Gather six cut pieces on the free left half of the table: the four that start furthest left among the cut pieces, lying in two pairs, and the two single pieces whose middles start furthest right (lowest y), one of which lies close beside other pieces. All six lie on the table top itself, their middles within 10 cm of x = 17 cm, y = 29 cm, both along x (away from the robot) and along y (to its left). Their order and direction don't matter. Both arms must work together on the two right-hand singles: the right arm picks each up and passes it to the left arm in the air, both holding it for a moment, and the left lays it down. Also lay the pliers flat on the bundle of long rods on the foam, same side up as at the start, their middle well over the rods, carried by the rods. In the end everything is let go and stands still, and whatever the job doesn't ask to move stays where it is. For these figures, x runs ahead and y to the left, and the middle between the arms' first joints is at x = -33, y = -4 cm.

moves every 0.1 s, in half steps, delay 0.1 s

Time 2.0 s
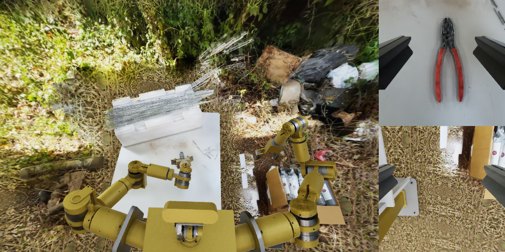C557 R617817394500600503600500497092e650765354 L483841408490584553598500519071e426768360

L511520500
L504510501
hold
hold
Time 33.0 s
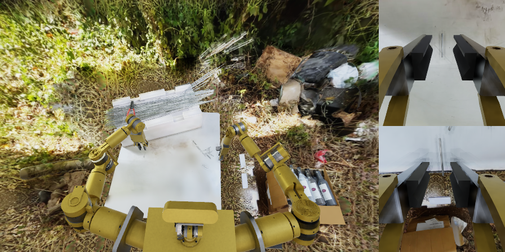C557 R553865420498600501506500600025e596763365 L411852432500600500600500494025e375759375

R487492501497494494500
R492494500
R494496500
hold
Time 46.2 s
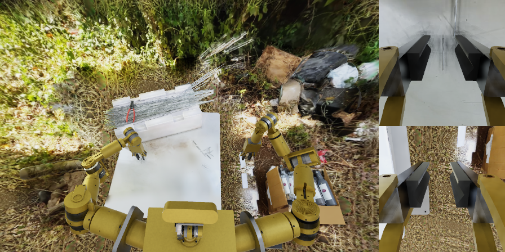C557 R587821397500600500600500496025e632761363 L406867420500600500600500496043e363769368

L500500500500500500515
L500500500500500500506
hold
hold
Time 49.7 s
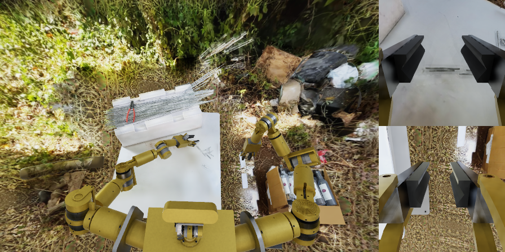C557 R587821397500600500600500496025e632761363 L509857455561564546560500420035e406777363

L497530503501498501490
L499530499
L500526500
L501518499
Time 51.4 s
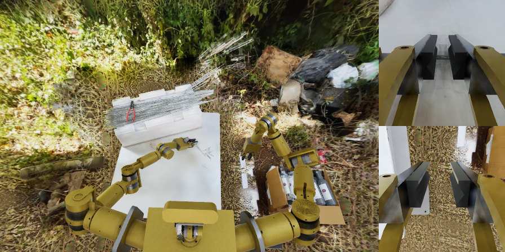C557 R587821397500600500600500496025e632761363 L508865455560564547561501421014e414777360

hold
hold
hold
hold
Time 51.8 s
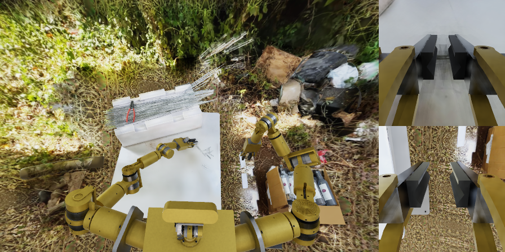C557 R587821397500600500600500496025e632761363 L508866456560564547561501421014e415777359

hold
hold
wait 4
L499502499
L494502497
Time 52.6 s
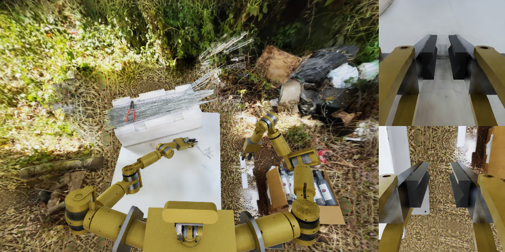C557 R587821397500600500600500496025e632761363 L508866456560564547561501421014e414777359

L492502494499502499500
L489504494
L489504494500502500500
L487506493501506501500
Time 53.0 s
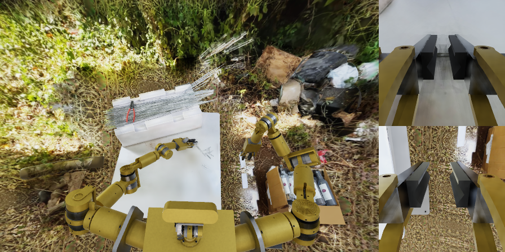C557 R587821397500600500600500496025e632761363 L508865455562564546560500420014e411778360

L483504491
L483500488497504500500
L478504485499508501500
L476500490500506500500
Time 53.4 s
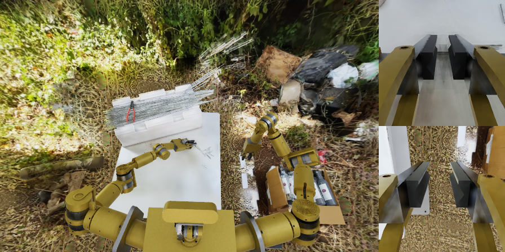C557 R587821397500600500600500496025e632761363 L505866452563564543556500417014e404780361

L471502487500508500500
L468502484500510500500
L461504482500510500500
L456504481500510500500
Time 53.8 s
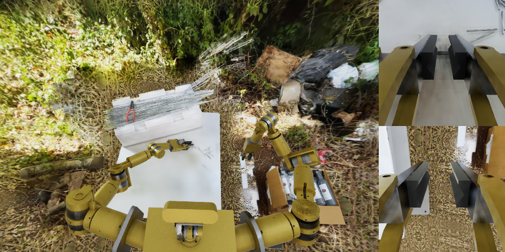C557 R587821397500600500600500496025e632761363 L500865449566564539550501413014e395781362

L449504479499506501500
L444502476497502503500
L440504475497500506500
L441504474497500506500
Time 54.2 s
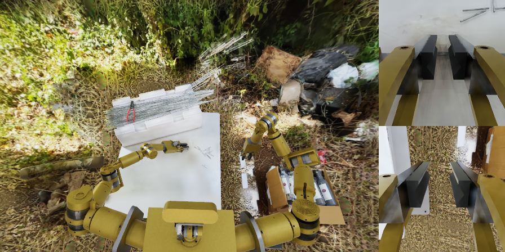C557 R587821397500600500600500496025e632761363 L489865443567566535547500412014e381782362

L442504472
L441506474499500504500
L444506474497498506500
L447504474497500506500
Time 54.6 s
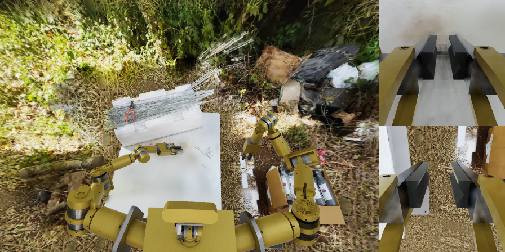C557 R587821397500600500600500496025e632761363 L478865437565568534547500412014e368783359

L445504472
L444504474499498504500
L442506472497498506500
L444504471497500506500
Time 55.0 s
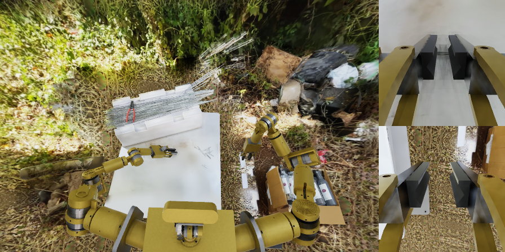C557 R587821397500600500600500496025e632761363 L468866432563570534547500412014e359783356

L442502472
L445502472499500504500
L442504472497500506500
L445502472497500506500
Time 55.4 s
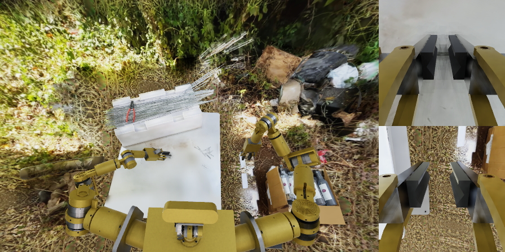C557 R587821397500600500600500496025e632761363 L456866426561573532546500411014e348781351

L444504474
L445504472499500504500
L444504471497500506500
L444504471497498506500
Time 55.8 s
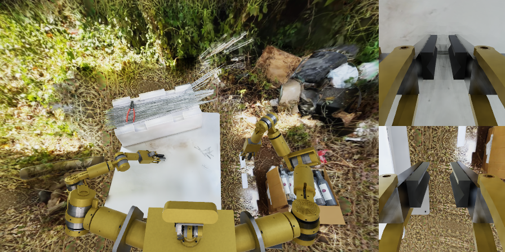C557 R587821397500600500600500496025e632761363 L446866420559575531546500411014e340778346

L442502472497498506500
L444504471
L445502472499500504500
L445504472497500506500
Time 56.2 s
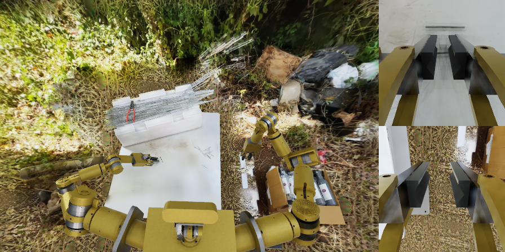C557 R587821397500600500600500496025e632761363 L434866414556577530547501412014e332774342

L455502477
L464502482497500503500
L472502485
L480500491e490500484
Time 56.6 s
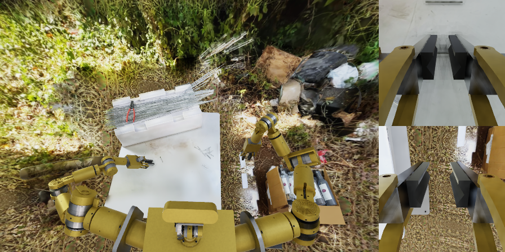C557 R587821397500600500600500496025e632761363 L427866411555579529546500411014e327771339

L489502494e496506487
L497504494
hold
hold
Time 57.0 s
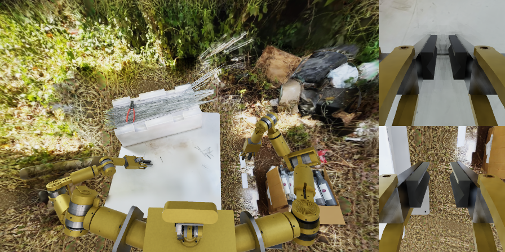C557 R587821397500600500600500496025e632761363 L425866410554579529546500411014e326771337

hold
L501486499501500501540
L501474499501500501540
L515452504500498500531
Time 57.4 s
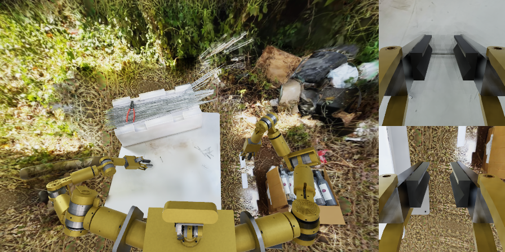C557 R587821397500600500600500496025e632761363 L425865409554580528546500411046e327771338

L531434512500498500512
L576446527501498499500
L611466537503494497500
L631472535503496497500
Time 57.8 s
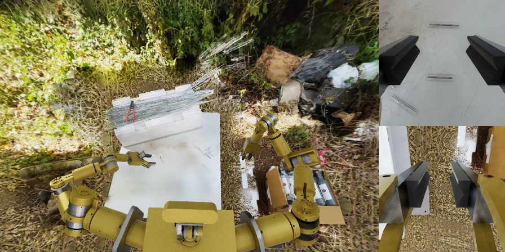C557 R587821397500600500600500496025e632761363 L434855413552580530550500413056e331772343

L631474532503496497500
L631470535501496496500
L631472532501496496500
L630470533503494497500e617518543
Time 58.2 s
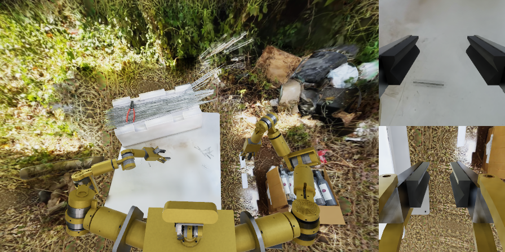C557 R587821397500600500600500496025e632761363 L463850422551579534555501416056e355780355

L630472530503496497500
L632470530501496496500
L630472530500494497500
L628478535503496497500
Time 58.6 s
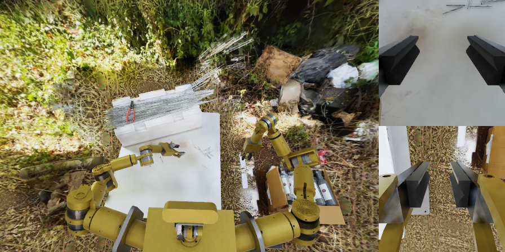C557 R587821397500600500600500496025e632761363 L488846429550578537559500419056e380780363

L627486536503496497500
L607516539
L591540540
L562546532
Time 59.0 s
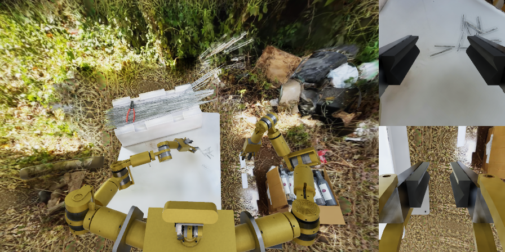C557 R587821397500600500600500496025e632761363 L510850439550577539561501421056e403776364

L546540525
L529528516
L520514509
L511504503
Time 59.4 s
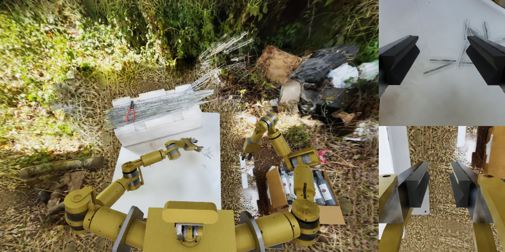C557 R587821397500600500600500496025e632761363 L516856443550577539561501421056e416773362

L506500500
hold
hold
hold
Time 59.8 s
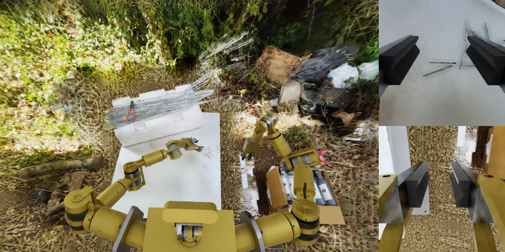C557 R587821397500600500600500496025e632761363 L517856443550577539561501421056e418772362

hold
L499504501500500500460
L500510503500500500460
L500522506500500500471
L501530504500500497490
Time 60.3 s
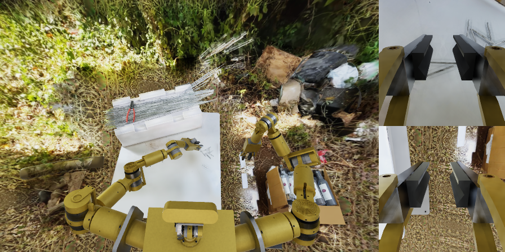C557 R587821397500600500600500496025e632761363 L517858444550577539561501420019e419772361

L501530501
L499530499
L501520499
L501512499
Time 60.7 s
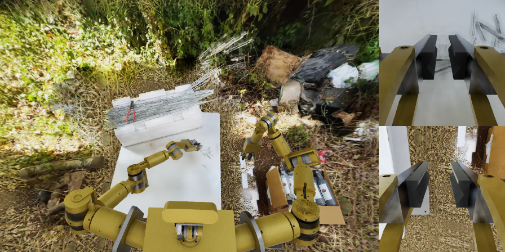C557 R587821397500600500600500496025e632761363 L517864444551577539560501420014e424772358

L503504497
hold
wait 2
L499502501
hold
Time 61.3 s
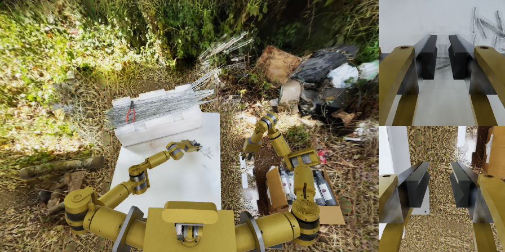C557 R587821397500600500600500496025e632761363 L517865444551577539561500420014e425772357

L500502500
hold
L500502500
L500504500
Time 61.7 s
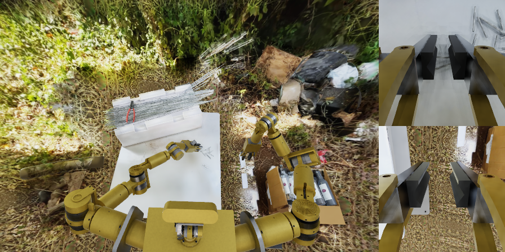C557 R587821397500600500600500496025e632761363 L517865444551577539561500420014e426772357

hold
hold
L500502500
L500504500
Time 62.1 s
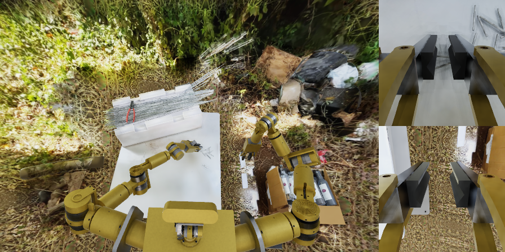C557 R587821397500600500600500496025e632761363 L517866444551577539561500420014e427772356

hold
L500502500
L500500500
hold
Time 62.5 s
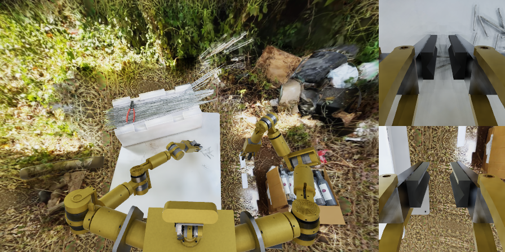C557 R587821397500600500600500496025e632761363 L517866444551577539561500421014e428771356

hold
hold
L499502501
hold
hold
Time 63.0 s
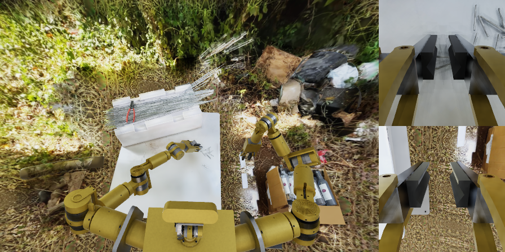C557 R587821397500600500600500496025e632761363 L517866444551576539560500420014e428771356

hold
hold
hold
L500502500
hold
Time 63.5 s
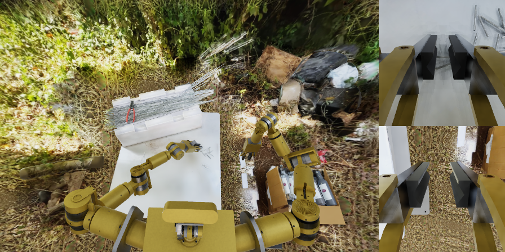C557 R587821397500600500600500496025e632761363 L517866444551576539561500420014e428771356

hold
hold
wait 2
L497502497
L496502496
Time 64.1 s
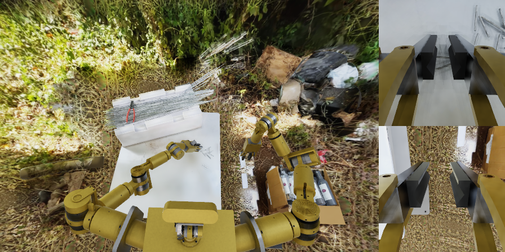C557 R587821397500600500600500496025e632761363 L518866444551576539561500421014e428771356

L490506496
L489506497
L487504496501504501500
L485504493501506501500
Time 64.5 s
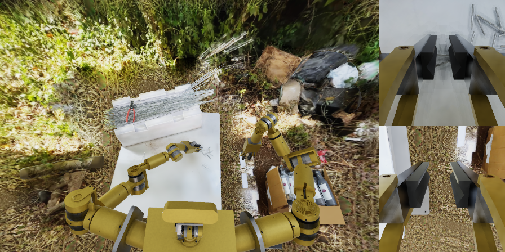C557 R587821397500600500600500496025e632761363 L517866443552576539560500420014e423774357

L482504493499504501500
L480504491499504501500
L480502488500506500500
L475504488500508500500e450506518
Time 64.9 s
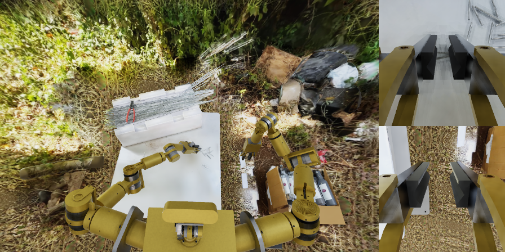C557 R587821397500600500600500496025e632761363 L514866440553576537556501417014e414777360

L468504487500508500500e445506517
L463502488501508501500
L459504484500510500500
L456504481500512500500
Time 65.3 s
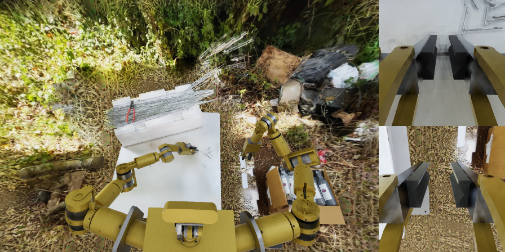C557 R587821397500600500600500496025e632761363 L509866437556576533551500414014e404778362

L451506481497514503500
L448504481499514504500
L447500485499512504500
L444504482499514504500
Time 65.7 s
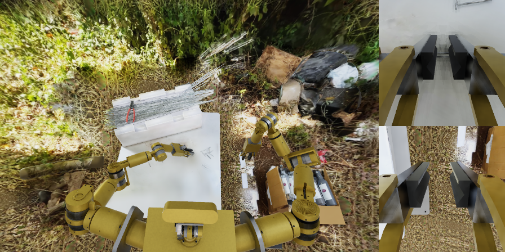C557 R587821397500600500600500496025e632761363 L500866431558577526541500409014e393779364

L445500486499514504500
L442502486499514504500
L500500500500500500500
L500500500500500500500
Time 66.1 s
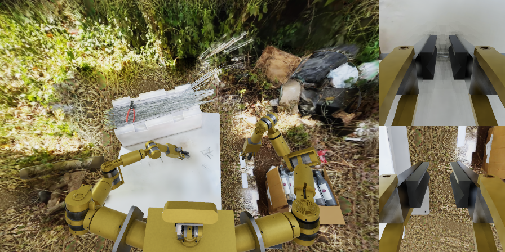C557 R587821397500600500600500496025e632761363 L492866427559579519531500405014e385778365

L521506496
L514502500
L506500500e506500500
hold
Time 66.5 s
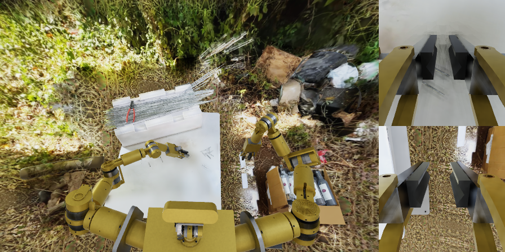C557 R587821397500600500600500496025e632761363 L492866427558579519530501405014e386778366

hold
hold
hold
hold
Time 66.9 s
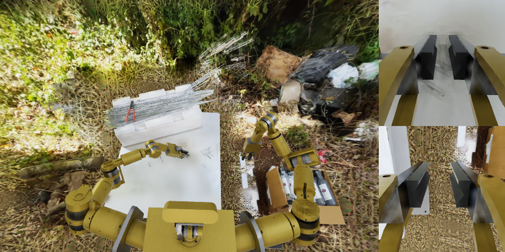C557 R587821397500600500600500496025e632761363 L492866427558579519530501405014e387777366

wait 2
L501498499
L500494500
L497496503499508501500
L496496507497516503500
L497496514499514504500
L498496516500512503500
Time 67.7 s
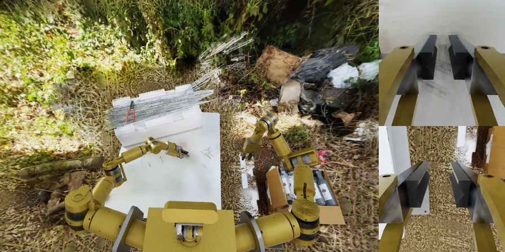C557 R587821397500600500600500496025e632761363 L492866428558580513521500402014e390775367

L500496508501508501500
L500496506
hold
hold
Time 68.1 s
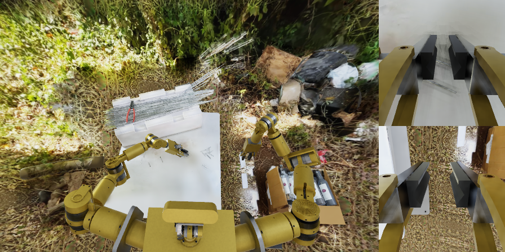C557 R587821397500600500600500496025e632761363 L492866429558581511518501402014e393773368

L501500501
L501502501
L500504500
L500500500
L500500500
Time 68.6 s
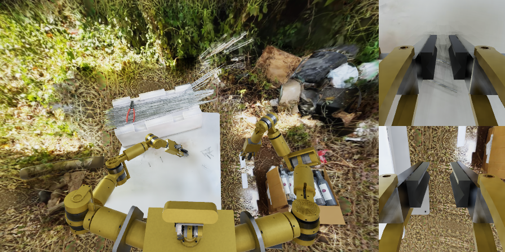C557 R587821397500600500600500496025e632761363 L491866429558581511518501402014e393773368

hold
hold
hold
L500502500
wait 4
L496502499
L493502498
L484502498
L480504497
L470504495
L463502494
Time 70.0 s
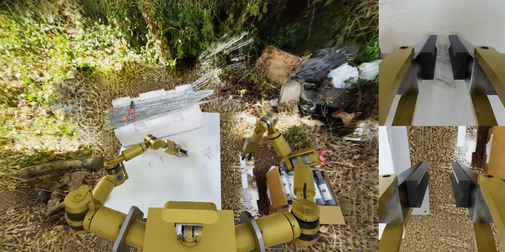C557 R587821397500600500600500496025e632761363 L489866428559580511517501402014e388774368

L452502494
L445502492
L444504493497498503500
L446504493
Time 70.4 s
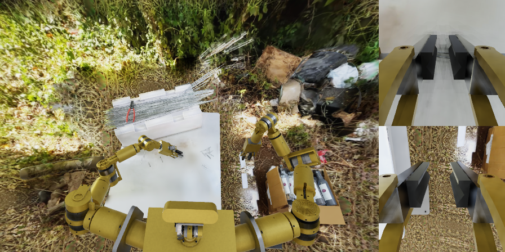C557 R587821397500600500600500496025e632761363 L479866426558581510517500402014e378775367

L449502494499500504500
L445502492
L446500493
L445504495
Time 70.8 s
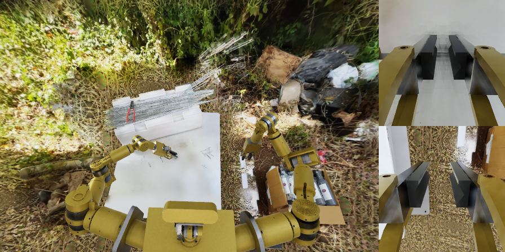C557 R587821397500600500600500496025e632761363 L470866424557582510517500402014e371775366

L446502493
L445502492
L445502492
L446504491
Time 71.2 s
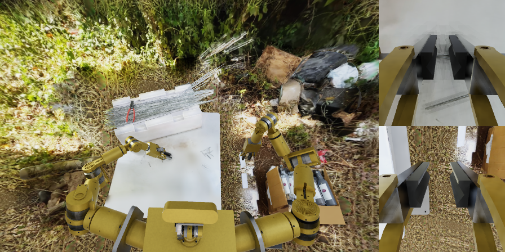C557 R587821397500600500600500496025e632761363 L458866422557582510517500402014e360775362

L445504492
L445502492
L446502493
L448502492
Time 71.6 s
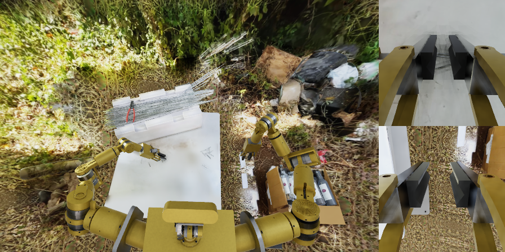C557 R587821397500600500600500496025e632761363 L447866420557582510517500401014e352775359

L446502491
L446502491
L452502494
L459502495
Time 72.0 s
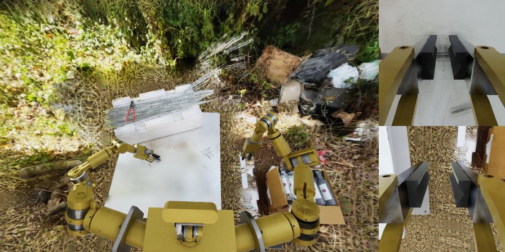C557 R587821397500600500600500496025e632761363 L438866419557582510517500401014e346774356

L470502495
L480502497
L490502498
L496502499
